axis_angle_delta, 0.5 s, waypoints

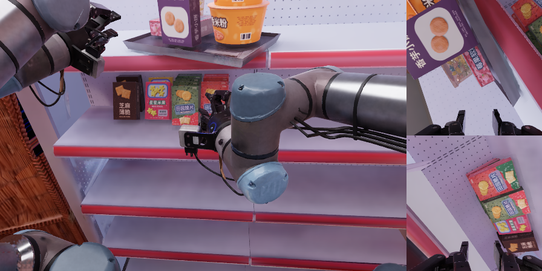R 351 76 492, 93 38 -1, -20 47 -86, 37. L 400 296 678, 95 -30 6, 19 45 -87, 39. Camera -246 13 790, 83 11 -55, 10 -99 -5

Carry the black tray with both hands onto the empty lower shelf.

right position: -1.9 5.3 3.6; rotation: -0.68 -0.18 -0.71 23.6; gripper: 3.7
left position: -4.8 -2.2 -3.1; rotation: -0.55 0.39 -0.74 23.8; gripper: 3.9
